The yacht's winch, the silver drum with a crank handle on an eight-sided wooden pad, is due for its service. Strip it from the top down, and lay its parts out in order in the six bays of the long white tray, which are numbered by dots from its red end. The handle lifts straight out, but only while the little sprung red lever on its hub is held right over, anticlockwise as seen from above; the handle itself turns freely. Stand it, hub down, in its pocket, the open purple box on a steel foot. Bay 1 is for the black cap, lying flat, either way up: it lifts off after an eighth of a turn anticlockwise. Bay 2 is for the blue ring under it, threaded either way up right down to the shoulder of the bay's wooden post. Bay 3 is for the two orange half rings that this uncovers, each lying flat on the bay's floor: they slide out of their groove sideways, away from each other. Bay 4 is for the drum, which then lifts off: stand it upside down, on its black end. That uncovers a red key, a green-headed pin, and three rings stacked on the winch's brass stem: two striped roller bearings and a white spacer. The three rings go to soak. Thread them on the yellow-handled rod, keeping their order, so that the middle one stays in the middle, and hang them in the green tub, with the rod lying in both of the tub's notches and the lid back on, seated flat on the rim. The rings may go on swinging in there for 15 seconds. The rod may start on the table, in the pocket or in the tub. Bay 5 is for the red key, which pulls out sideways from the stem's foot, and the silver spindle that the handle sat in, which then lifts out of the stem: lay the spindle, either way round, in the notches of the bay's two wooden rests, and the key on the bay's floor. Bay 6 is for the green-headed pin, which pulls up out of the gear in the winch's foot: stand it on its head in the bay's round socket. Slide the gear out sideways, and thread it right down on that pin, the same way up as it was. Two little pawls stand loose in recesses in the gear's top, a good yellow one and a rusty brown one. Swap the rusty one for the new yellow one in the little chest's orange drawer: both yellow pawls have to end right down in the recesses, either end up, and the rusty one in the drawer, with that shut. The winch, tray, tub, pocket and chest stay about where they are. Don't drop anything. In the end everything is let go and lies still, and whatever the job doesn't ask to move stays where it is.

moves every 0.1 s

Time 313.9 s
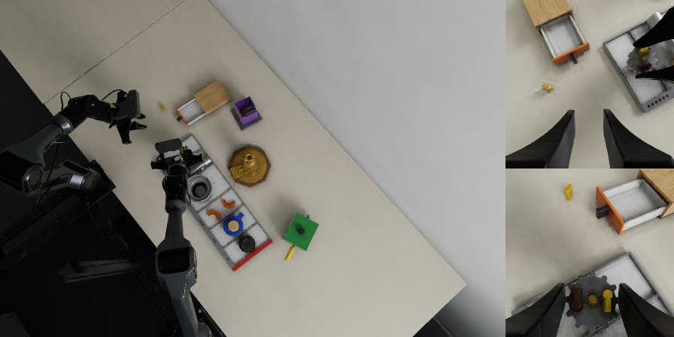C578 R437834337490575565599500515050 L412814355549587507515499401027

R500507500
R500507500
R500507500
R500505500
R500503500
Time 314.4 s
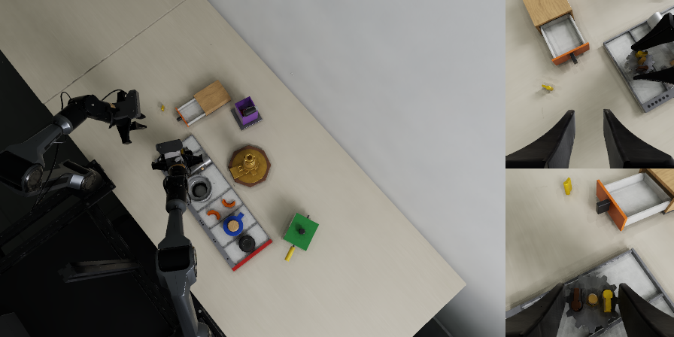C578 R437836337490575565599500515050 L412814355549587507515499401027

hold
hold
hold
R500500500500500499514
R500500500500500499513
R500501499500501500508
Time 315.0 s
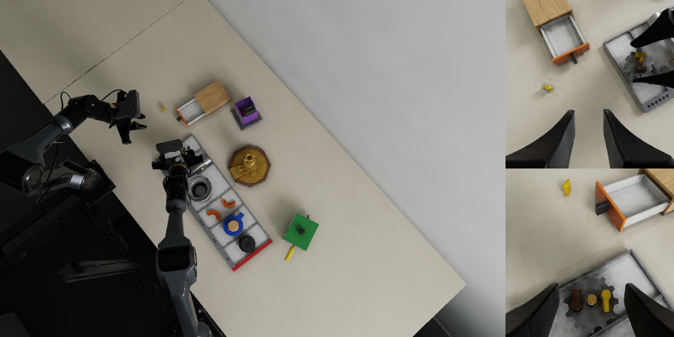C578 R437836338490574566599500515062 L412814355549587507515499401027

R499501498
R499501498
R499502498
R501487494501500500500
R503473490502500500500
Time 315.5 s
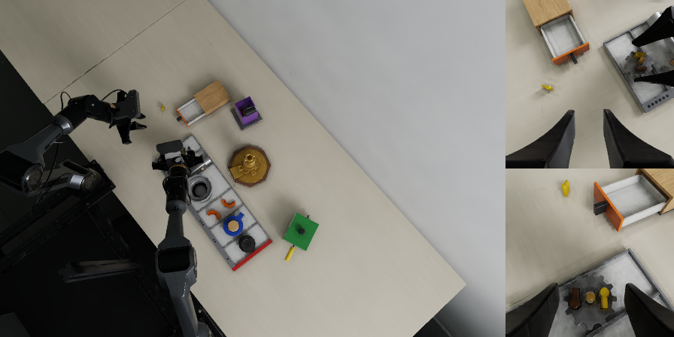C578 R438834337491574566599500514062 L412814355549587507515499401027

R504463489504501501500
R508465482503502501500 L509505492500500501500
R513474473 L517511484499500502500
R518480467499503500500 L523515478499500503500
R516487475 L517512484
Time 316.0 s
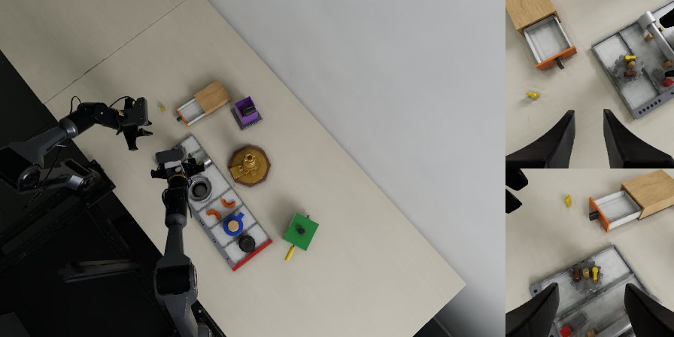C578 R441822327491573568599500513062 L417817350547588505513499401027

R516486476500504501500 L518512485499498502500
R517485472501504501500 L521513483499498502500
R519482467502504501500 L525515479499498503500
R515486476502503501500 L518511485
R515485476502504501500 L519511485500498502500
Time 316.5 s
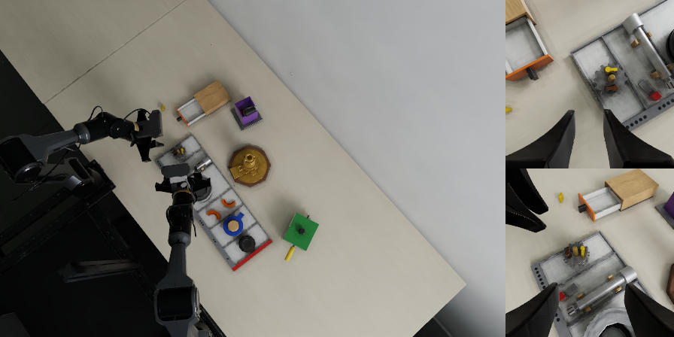C578 R447815316494572569600501508062 L425823342543590504513499401027

R516485473502504501500 L521513483
R519482468503505501500 L525515479499498502500
R515486476503504501500 L520511485
R515486476503504501500 L512504493
R516484472503504501500 L508498500
